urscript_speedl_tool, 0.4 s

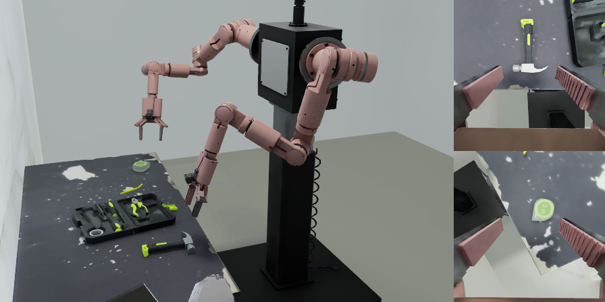R -339 725 2117, -4 94 -34, -99 1 15, 81. L -116 725 1434, -33 94 -11, -31 0 95, 81. Base. Camera 850, 0 34 94, 100 0 0

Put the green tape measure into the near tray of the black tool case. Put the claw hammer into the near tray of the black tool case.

speedl(in_tool([0.000, 0.000, 0.000, 0.00, 0.00, 0.00]), a=5) # right
rq_move(0) # right
speedl(in_tool([0.000, 0.000, 0.000, 0.00, 0.00, 0.00]), a=5) # left
rq_move(1) # left
set_base([0.049, 0.005, 0.000])
